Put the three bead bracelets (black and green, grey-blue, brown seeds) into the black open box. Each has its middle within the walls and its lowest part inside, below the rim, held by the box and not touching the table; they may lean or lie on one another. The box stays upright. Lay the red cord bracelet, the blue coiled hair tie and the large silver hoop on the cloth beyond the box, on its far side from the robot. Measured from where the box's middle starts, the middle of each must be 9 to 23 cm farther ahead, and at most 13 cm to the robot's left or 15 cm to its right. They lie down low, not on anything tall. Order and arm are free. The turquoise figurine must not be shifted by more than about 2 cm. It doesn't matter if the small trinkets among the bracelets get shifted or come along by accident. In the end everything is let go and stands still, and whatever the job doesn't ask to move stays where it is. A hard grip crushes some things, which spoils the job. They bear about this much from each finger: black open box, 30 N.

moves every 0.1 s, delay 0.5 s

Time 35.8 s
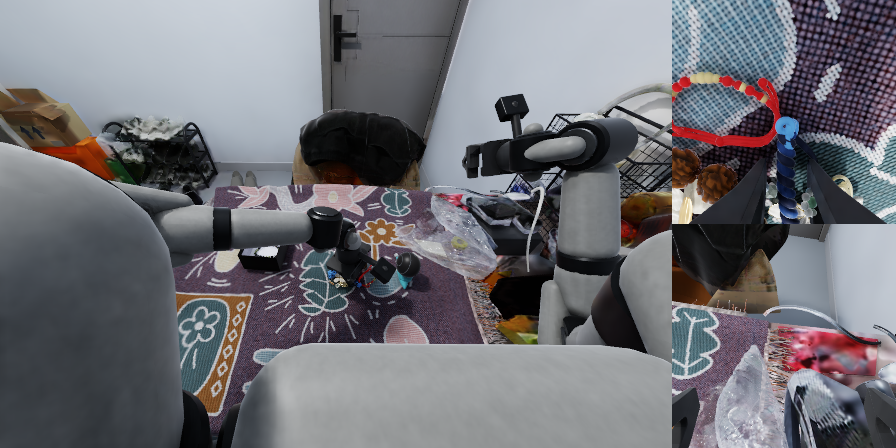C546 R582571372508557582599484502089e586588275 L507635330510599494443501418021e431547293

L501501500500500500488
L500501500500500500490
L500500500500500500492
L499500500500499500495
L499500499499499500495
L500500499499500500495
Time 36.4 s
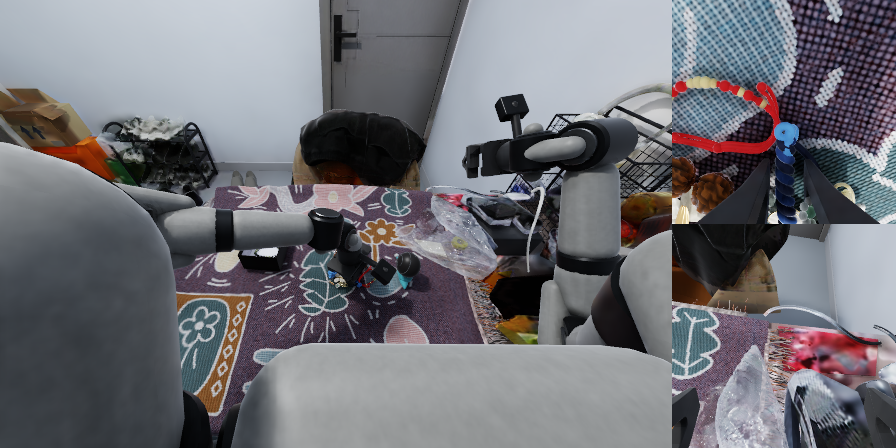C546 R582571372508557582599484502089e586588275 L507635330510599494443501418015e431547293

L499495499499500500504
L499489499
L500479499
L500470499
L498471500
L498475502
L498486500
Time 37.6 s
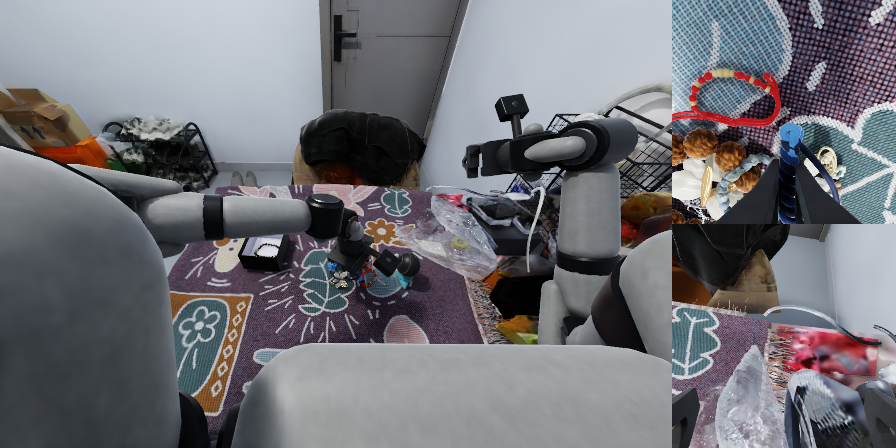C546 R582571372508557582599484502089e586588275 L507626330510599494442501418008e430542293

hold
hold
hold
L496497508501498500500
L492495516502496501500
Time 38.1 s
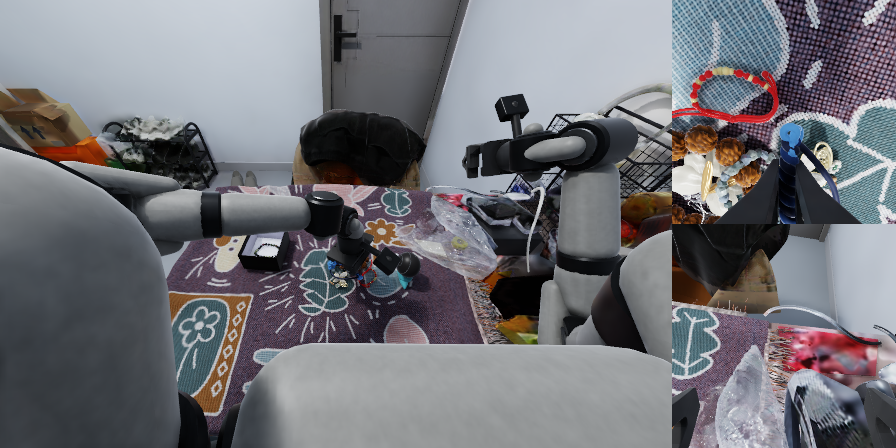C546 R582571372508557582599484502089e586588275 L507625330510599493443500418008e429541292

L486494526504493502500
L482494531504492502500
L488495521503494501500
L487495520503494501500
L485495525503493501500
L480494532504492502500
L478495530504492502500
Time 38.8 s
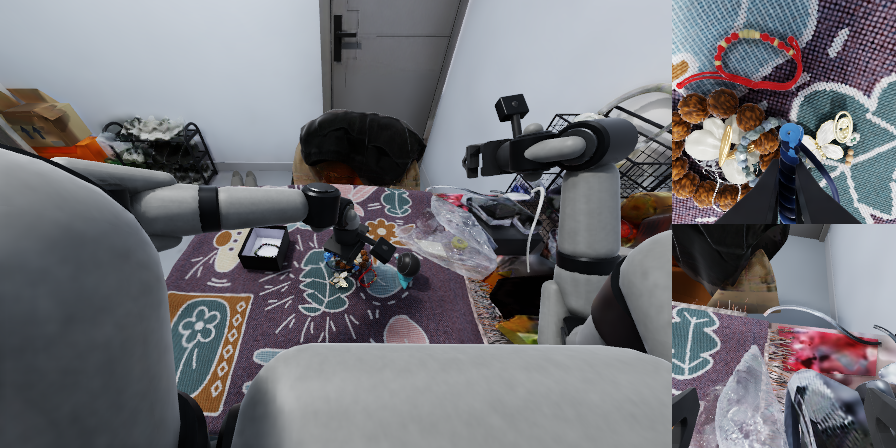C546 R582571372508557582599484502089e586588275 L504622337509600497448502415008e429540293

L477496528504493502500
L475497529504492502500
L483499518503495502500
L483500516502498501500
L477500521502498501500
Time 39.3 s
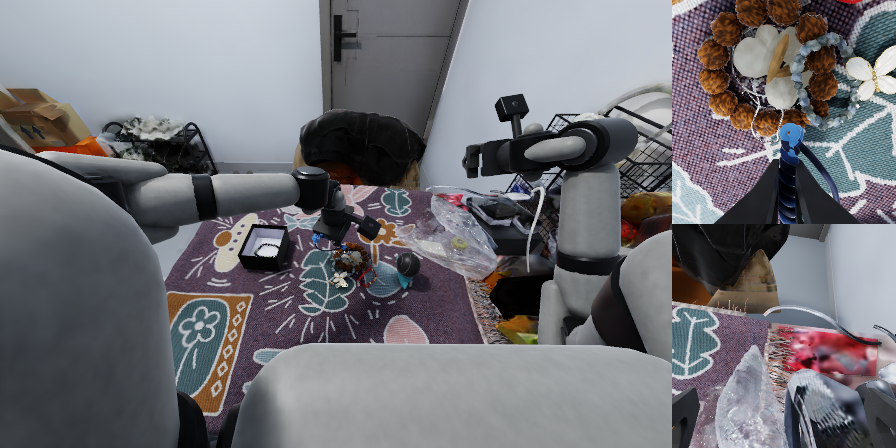C546 R582571372508557582599484502089e586588275 L496619350507600504458506409008e429539293

L468500526503496501500
L479501515502498501500
L480504512501498501500
L474505516502498501500
L467504521503497502500
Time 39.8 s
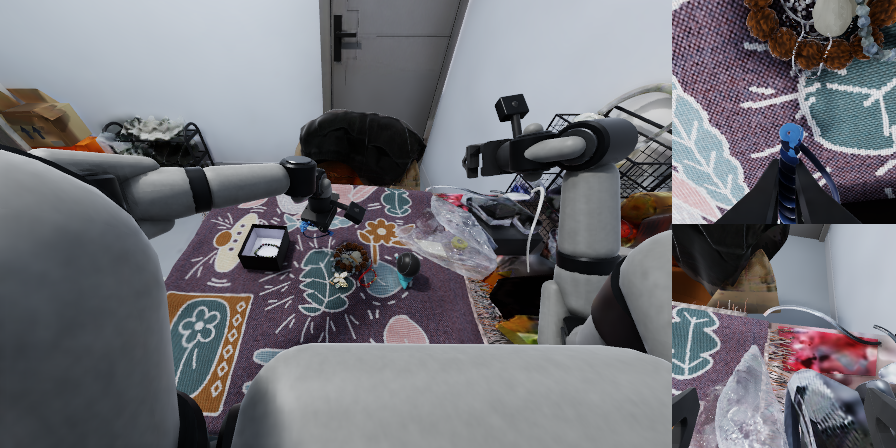C546 R582571372508557582599484502089e586588275 L487618361505600508467509406008e428538293

L478504513502498502500
L479504513502498501500
L474505516502498500500
L466505521503497501500
L478505512
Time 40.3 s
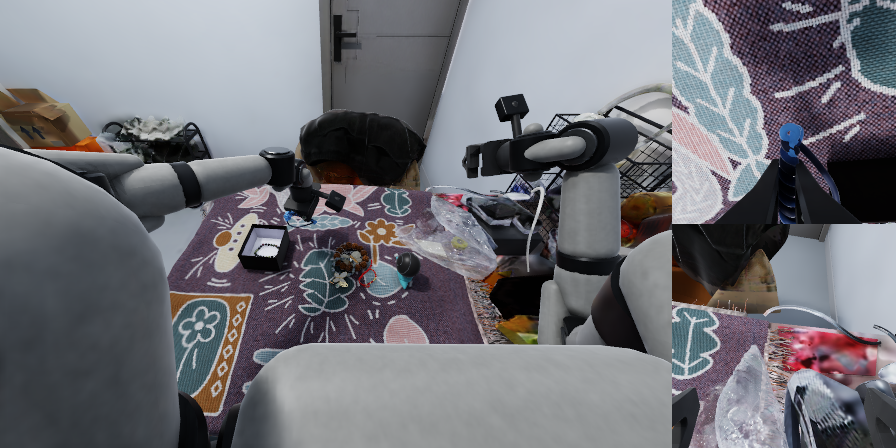C546 R582571372508557582599484502089e586588275 L474617370503599511472511405008e427538292

L480505511502499501500
L475505516502498501500
L467506521503496502500
L471514517502497502500
L478520513
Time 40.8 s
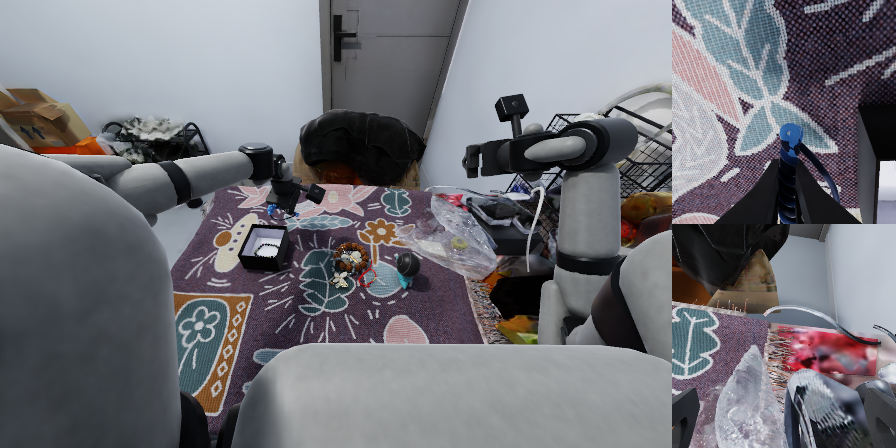C546 R582571372508557582599484502089e586588275 L461618378501599513476513404008e427539292

L486521510501500500500
L492520506
L498519503
L501518502
L500515502
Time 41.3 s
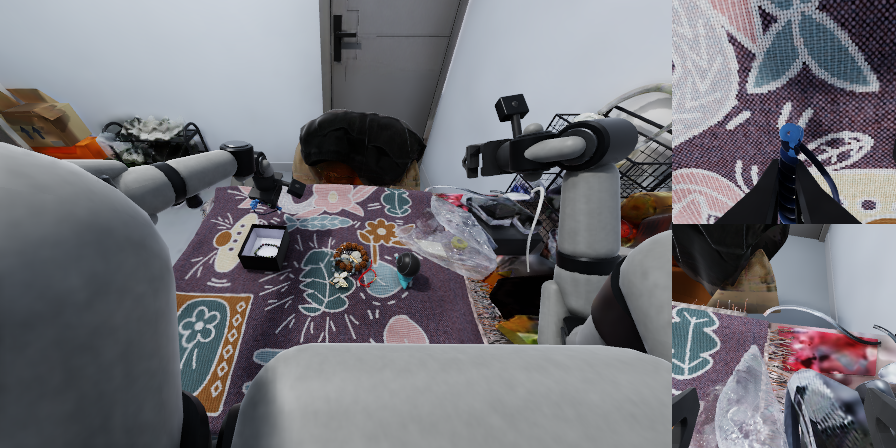C546 R582571372508557582599484502089e586588275 L447621386499599516481516403008e428541294

L499511501
L500507501
L500507501
L500509501
L501511500
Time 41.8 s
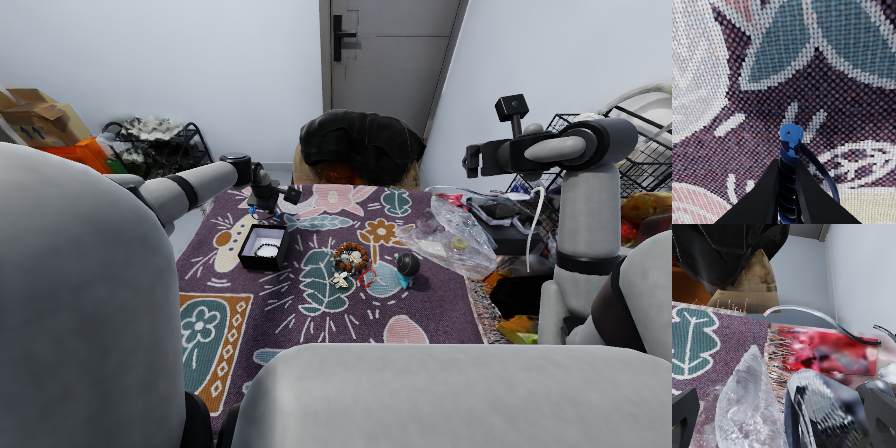C546 R582571372508557582599484502089e586588275 L444629388499599516482516403008e431546296

L501511500
L501507501501501501514
L500504501501500501514
L500502501501500501510
L500502500
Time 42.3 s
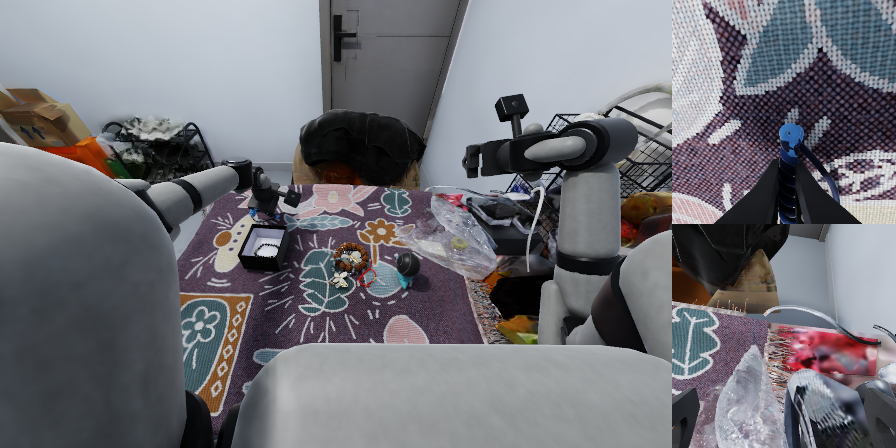C546 R582571372508557582599484502089e586588275 L443632389499599517482516403008e433548297

L500502500
L500502501
L500502500
hold
hold
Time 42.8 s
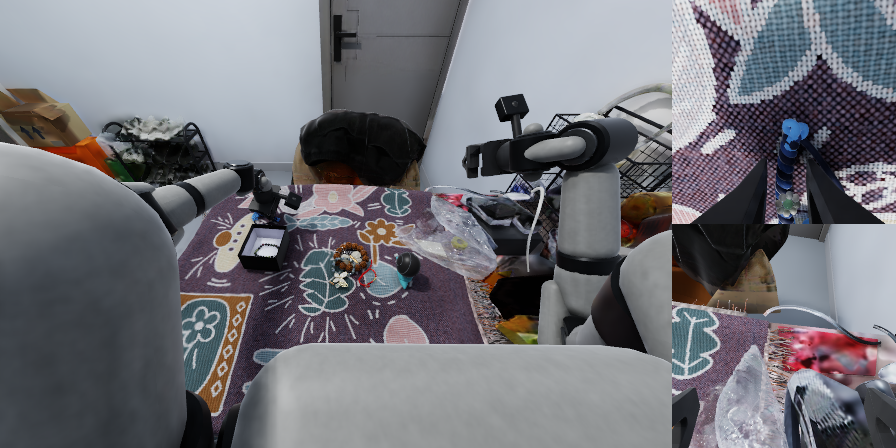C546 R582571372508557582599484502089e586588275 L443633389499599517482516403020e433549297

hold
hold
L499491500
L500482500
L500470499
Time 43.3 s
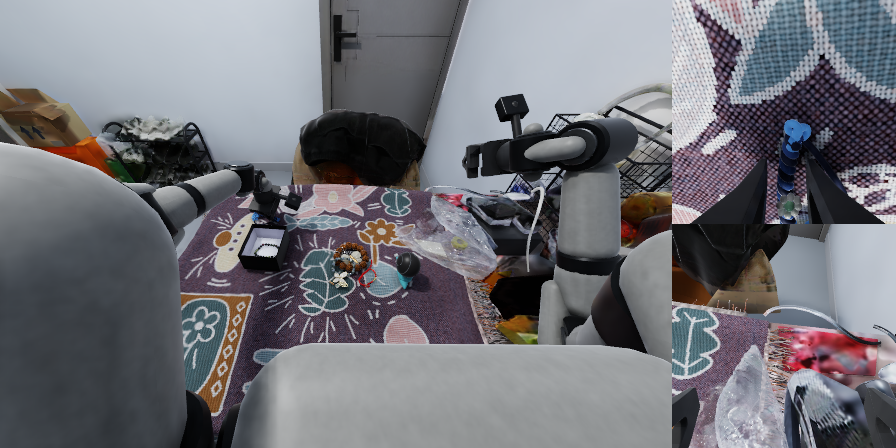C546 R582571372508557582599484502089e586588275 L443634389498598518482517403020e433549297

L498460500
L506456494499500499500
L515458486498500498500
L524476479497501498500
L525491477496500498500
L527500475495500497500
L528501474495500497500
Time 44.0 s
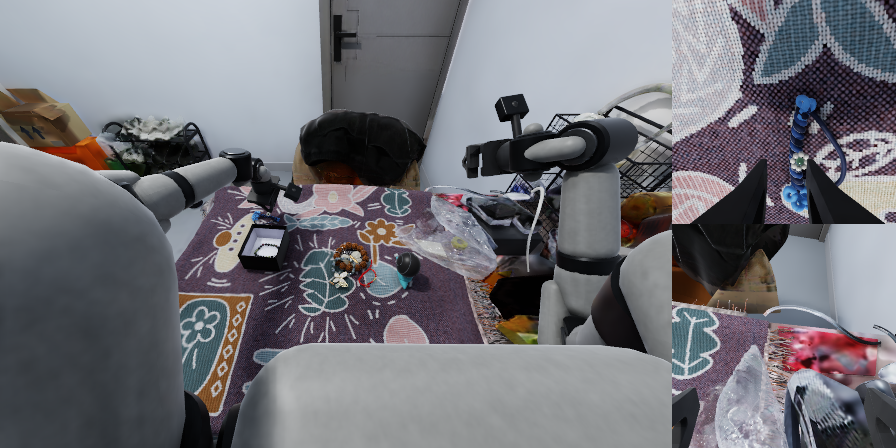C546 R582571372508557582599484502089e586588275 L445623389499598518481518403020e430544295

L528499476496500498500
L528499477496501498500
L529498477496501497500
L528498476496500497500
L528499476497500497500
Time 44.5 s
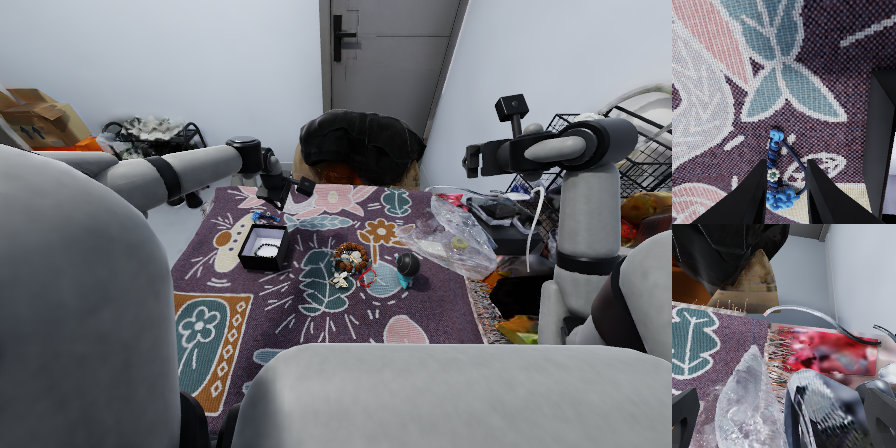C546 R582571372508557582599484502089e586588275 L457615379502599514481514403020e425537291

L528499477497501498500
L529499477497501498500
L530498477496500497500
L533498477497501496500
L532499477497501497500
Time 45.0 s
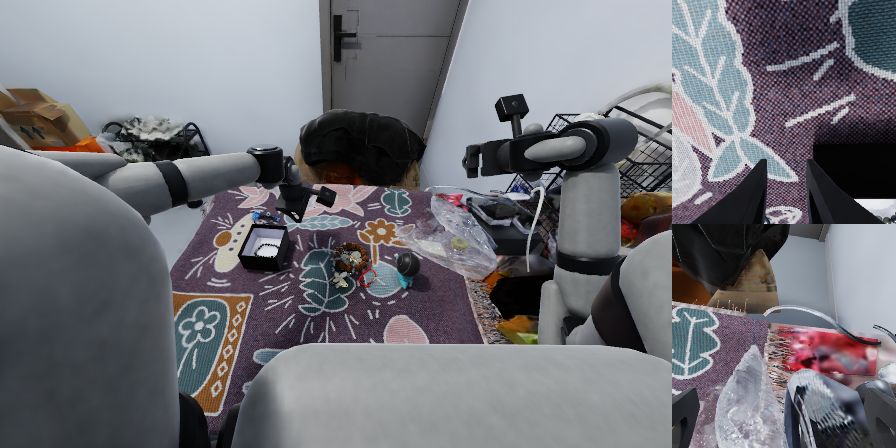C546 R582571372508557582599484502089e586588275 L472616367506599508481509402020e425537290

L531499476496501497500
L531500477496501497500
L529501479497501497500
L525503481497501498500
L516502487497501498500
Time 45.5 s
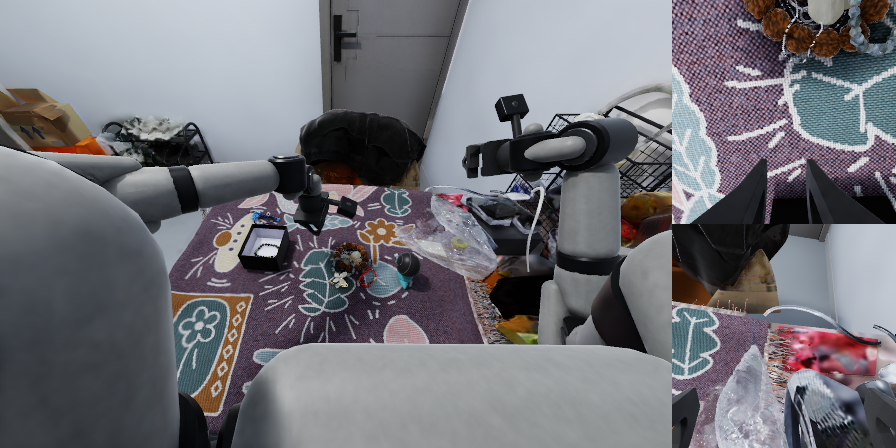C546 R582571372508557582599484502089e586588275 L485617356509600504481505402020e426537291

L511507490e502510501
L509510492
L508512492
L507507495
L505505498
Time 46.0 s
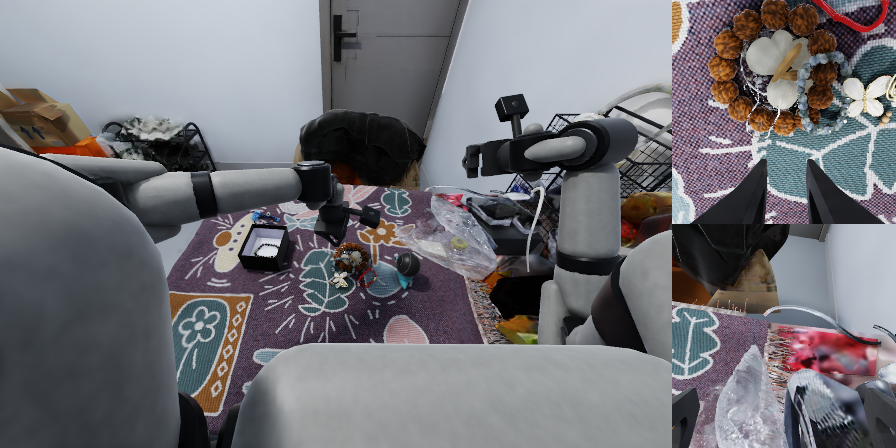C546 R582571372508557582599484502089e586588275 L498617347512599500480502402020e429540293

L502505497
L500505499
L500506500
L501508499
L502508498
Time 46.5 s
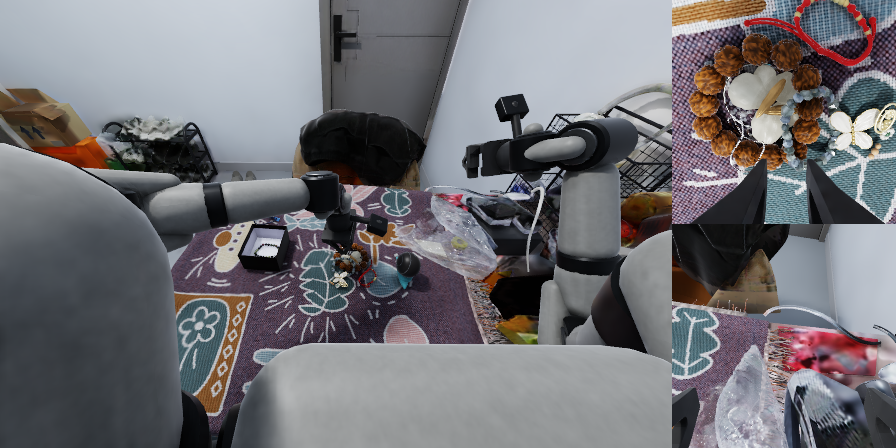C546 R582571372508557582599484502089e586588275 L502621344514599498479501402020e430544294

L500504499
hold
hold
hold
L501506501
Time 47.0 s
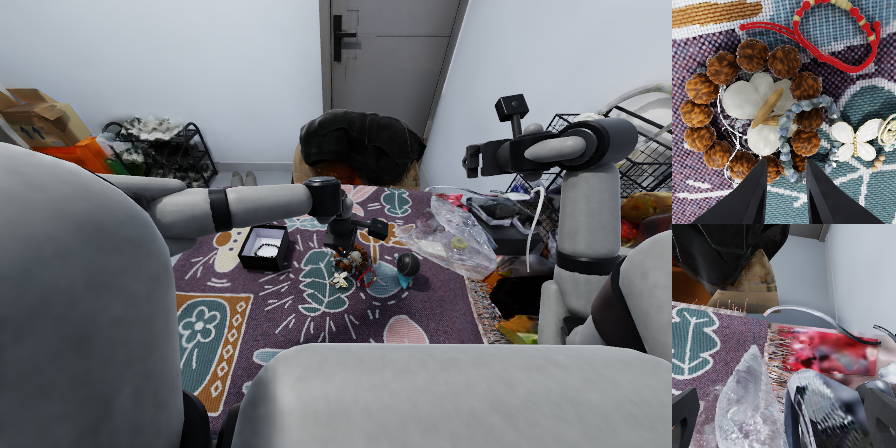C546 R582571372508557582599484502089e586588275 L502624343514599498480501402020e431545294

L503512502
L504514499
L505513497
L503508499
L502505500
L501502500
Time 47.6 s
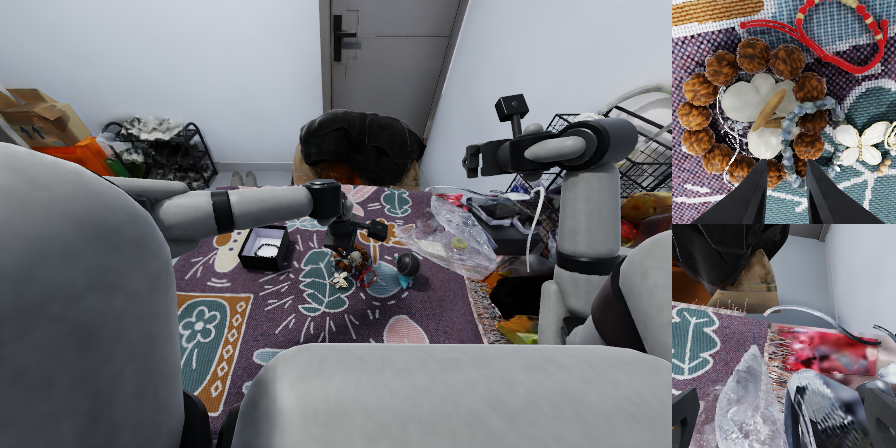C546 R582571372508557582599484502089e586588275 L502626344514599498480501402020e431547294

hold
L501500499500500500494
L501500499500500500494
L501500499500500500490
L501500499500500500491
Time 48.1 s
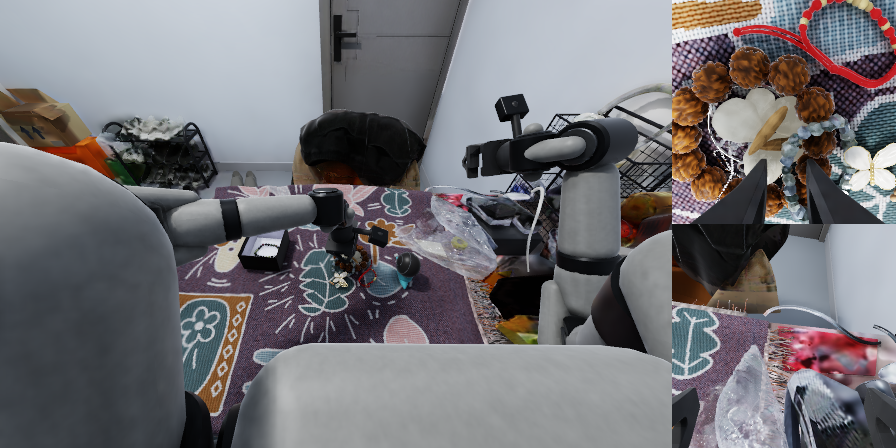C546 R582571372508557582599484502089e586588275 L503631344514599498480501402020e433550295

L501500499500500500493
L500499500500500500495
L500499500500500500495
L500499500500500500495
L500494502500500500504
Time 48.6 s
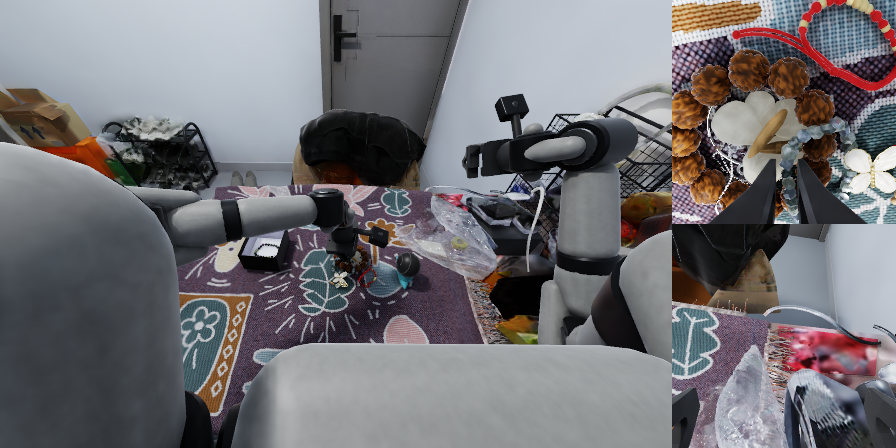C546 R582571372508557582599484502089e586588275 L504631344514599498480501402009e433550295

L501489504
L500479504
L500471502
L501471501
L498476501
L498487498
L499493499
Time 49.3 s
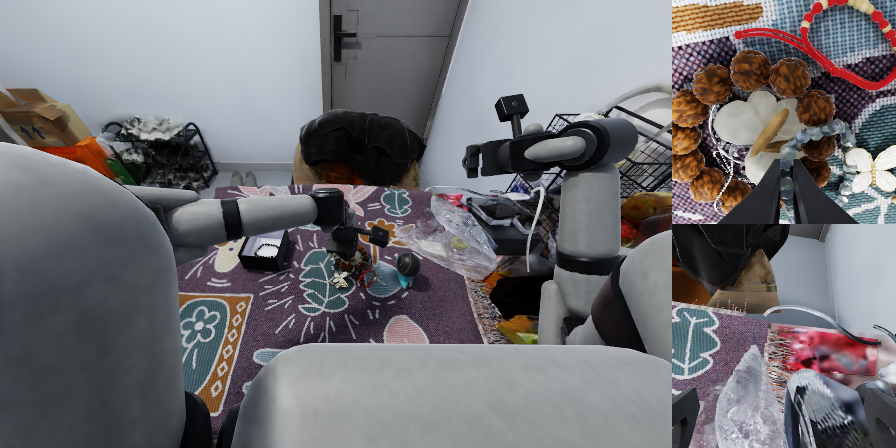C546 R582571372508557582599484502089e586588275 L504630344513599498480501402006e433549295

L499497499
L499497499
L499497498
L499497499
L500497500
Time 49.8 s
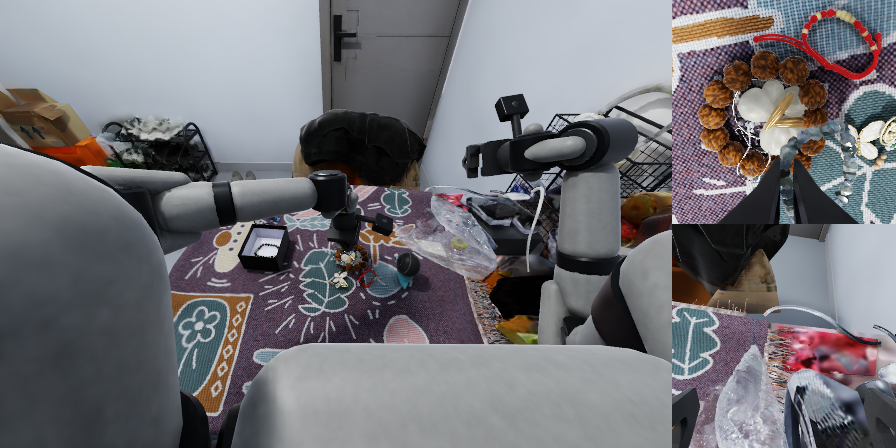C546 R582571372508557582599484502089e586588275 L505620345513599499479502402006e432544295

L500497500
hold
hold
hold
L491497501499498500500
L482495503500496500500
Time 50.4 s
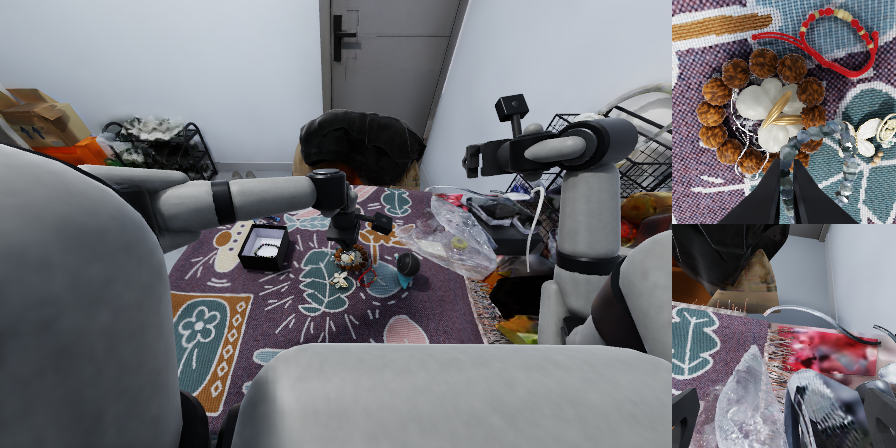C546 R582571372508557582599484502089e586588275 L504620345513599498479501402006e432543295

L471493505500495501500
L466492505500494501500
L476494505501496501500
L475494504501496500500
L472493504500495500500
L463493506500493501500
L462496506500494501500
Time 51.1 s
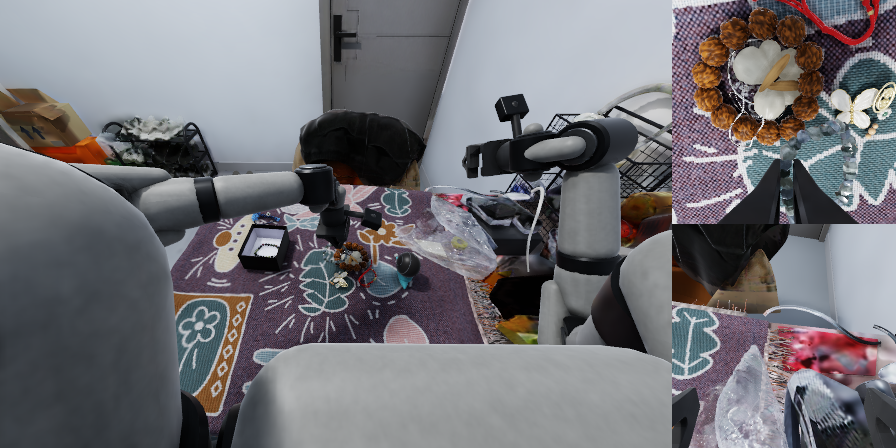C546 R582571372508557582599484502089e586588275 L496618346513599498485499401006e428541292

L463495506500494501500
L462496506500494501500
L476499503500496500500
L475501503500497500500
L471502503500497500500
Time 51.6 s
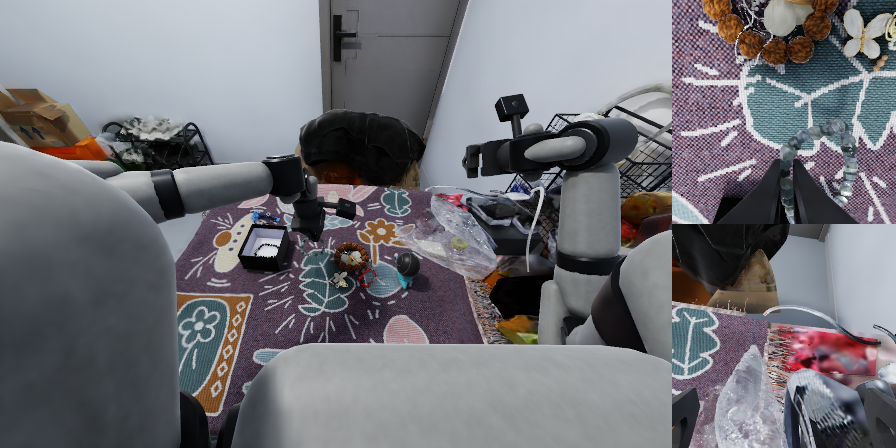C546 R588572373508557582599484501089e592589276 L488615349512599499494500400006e427537287

L461502505500495501500
L473502503500496501500
L476504502499497500500
L471505503499496500500
L466505503499495501500
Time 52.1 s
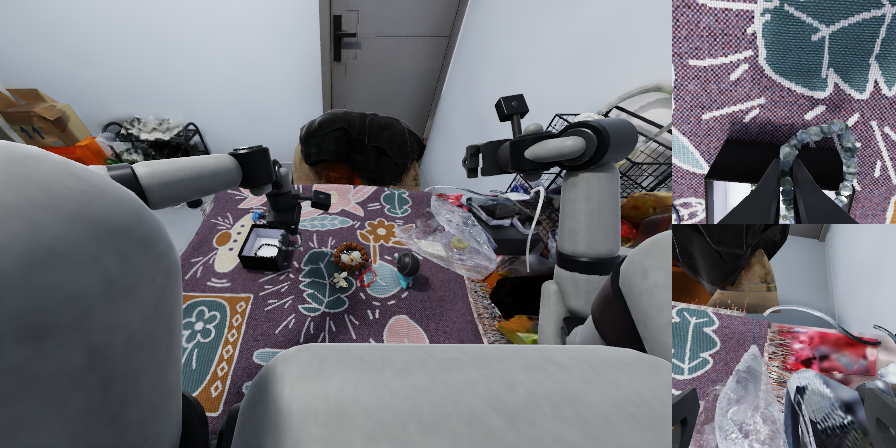C546 R588572373508557582599484501089e592589276 L474612352512599501501501400006e423533282

L475517501499497501500
L490527499
L497528499
L499523501
L499519502
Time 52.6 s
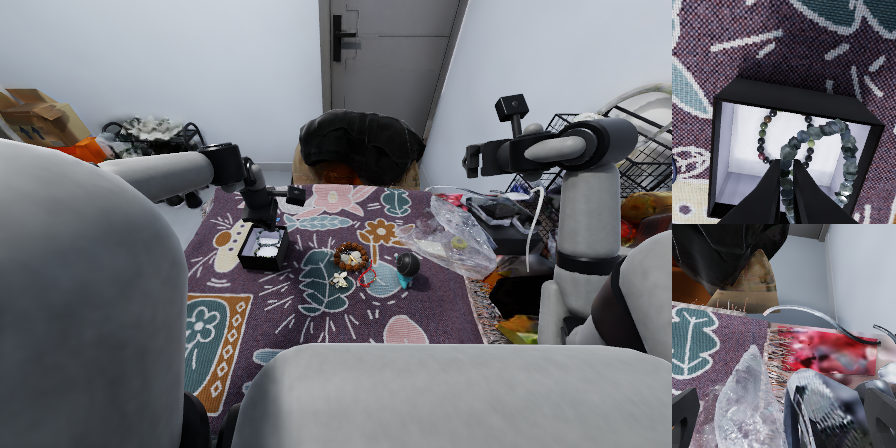C546 R588572373508557582599484501089e592589276 L459613355511599502509501400006e420532278

L500517501
L500515501
L500512501
L499508501
L499508501
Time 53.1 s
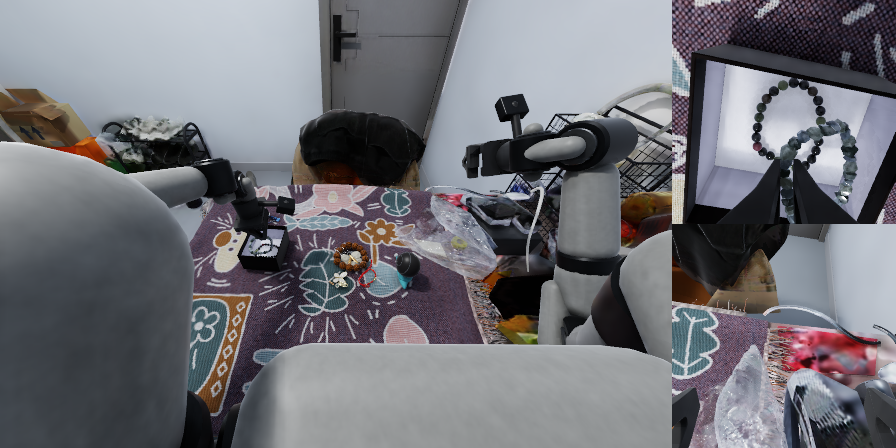C546 R588572373508557582599484501089e592589276 L453622355511599500511499401006e419535278

L498509502
L499511501
L500510501
L500507501501500500514
L499505501501500501510
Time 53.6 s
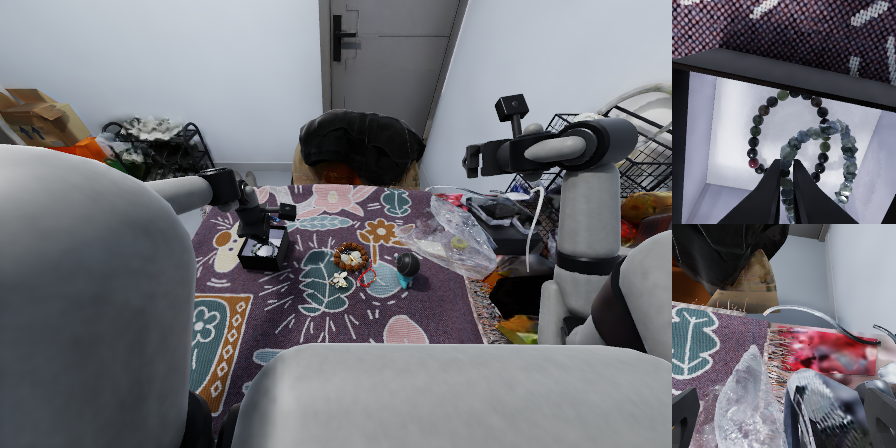C546 R588572373508557582599484501089e592589276 L454626355511599500511499401006e420538279

L499504501501501501506
L499503502
L498502502
L499502501
hold
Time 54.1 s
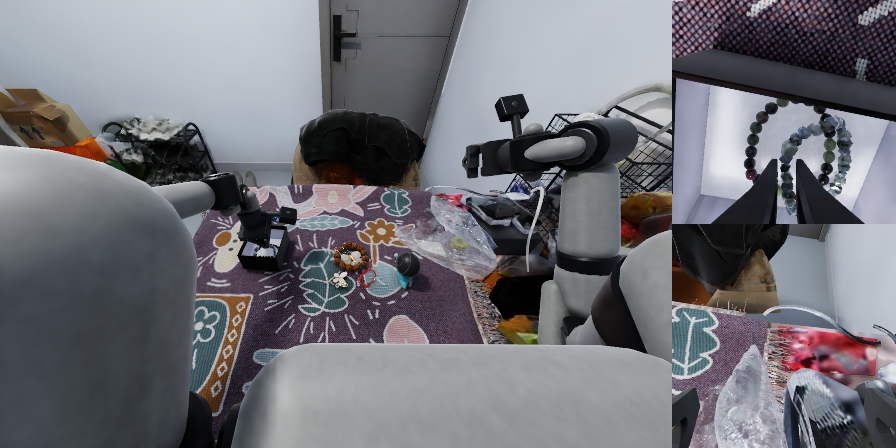C546 R588572373508557582599484501089e592589276 L454629355511599500512499401013e420540279

hold
hold
hold
hold
L500491500
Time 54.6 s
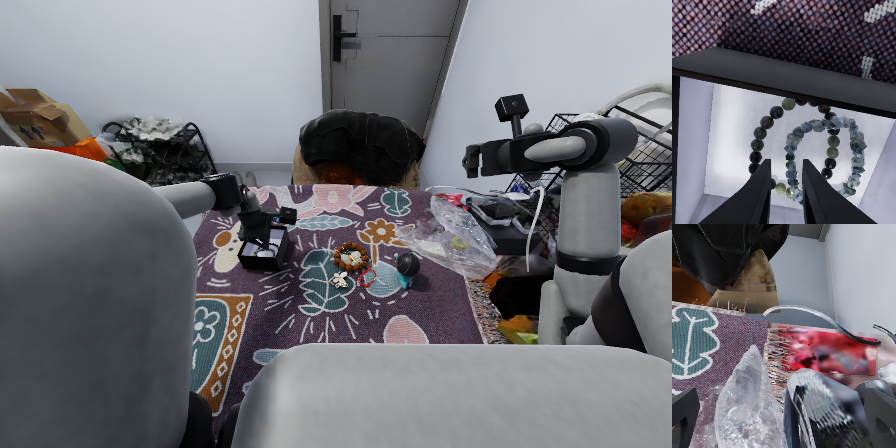C546 R588572373508557582599484501089e592589276 L453630355511599501511500401016e420540279

L500483500
L501470499
L500460500
L515469501500499498516
L529481501500499497516
L533490500499500496510
L536496500499501495500
L536498502500500496500
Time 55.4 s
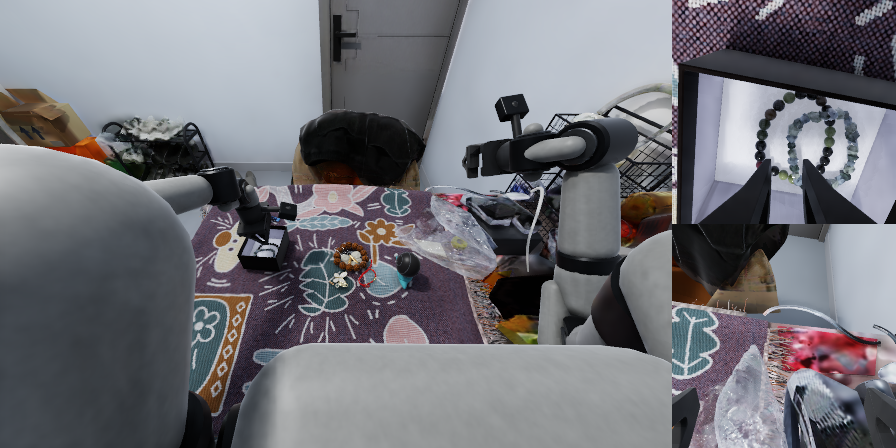C546 R588572373508557582599484501089e592589276 L454623356510599502510501400016e420538279

L540499502500500496500
L542500502500500495500
L541500502499500495500
L541501501499500496500
L541501501500500496500
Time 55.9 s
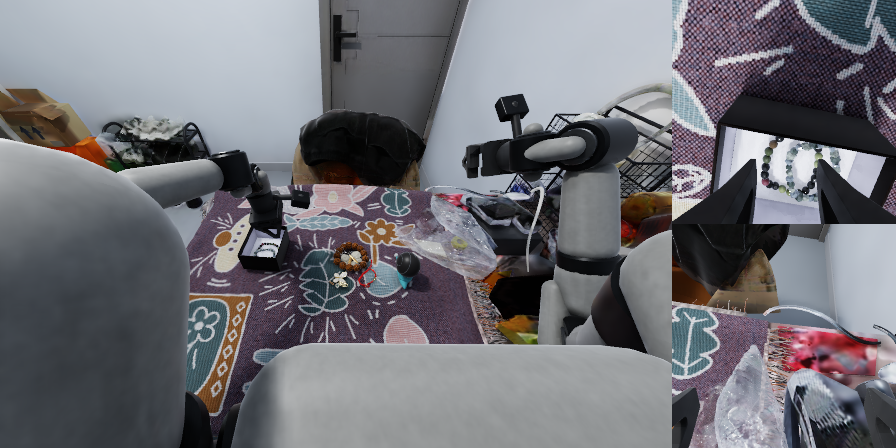C546 R588572373508557582599484501089e592589276 L465617357514599503511501401031e422536281

L539501502500500495500
L537502501499500495500
L537504500499500496500
L534504501499500496500
L529504501499500497500
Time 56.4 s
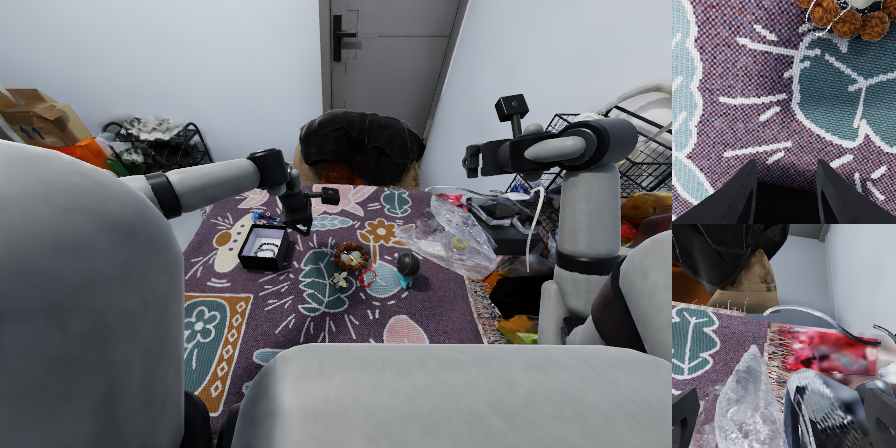C546 R588572373508557582599484501089e592589276 L484617359520598504511502401031e428542288

L517502500
L511505500
L508508501
L507510501
L508507500500499499500e504510501
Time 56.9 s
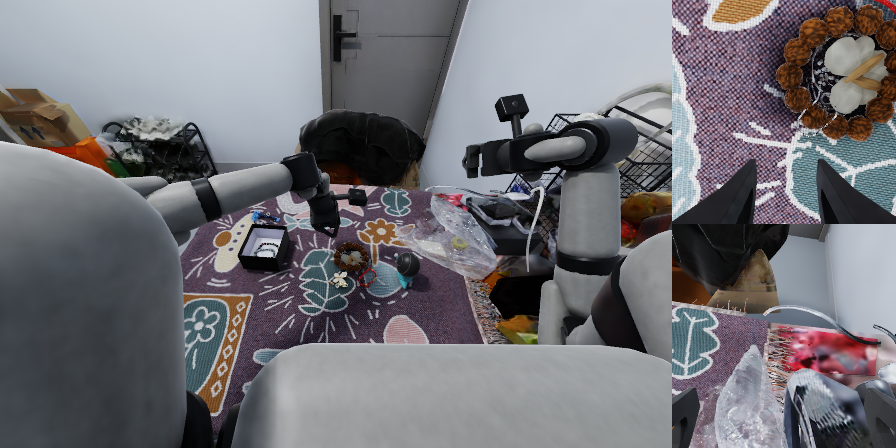C546 R588572373508557582599484501089e592589276 L502620359526597503510500400031e435548294

L506506500
L503504498
L502501501
L500503502
L501505502
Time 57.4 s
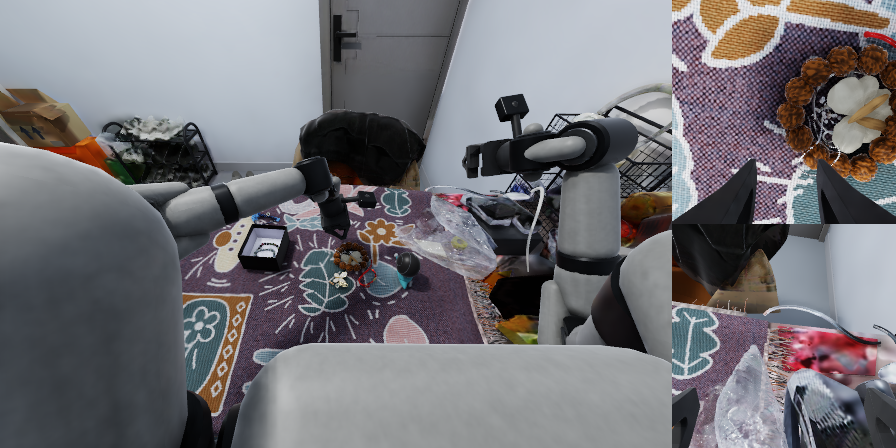C546 R588572373508557582599484501089e592589276 L507623360527596503510500401031e439552296

L502505501
L502502501
hold
hold
hold
